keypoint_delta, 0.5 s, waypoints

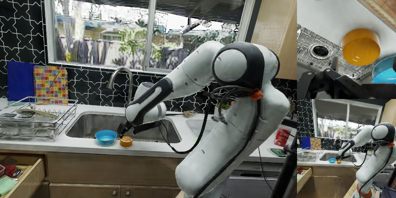R -67 457 798, -24 93 28, -76 -1 -65, 88. Camera 513, 3 28 96, 99 -11 0

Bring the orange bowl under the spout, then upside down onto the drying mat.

R495534511496500497503500503
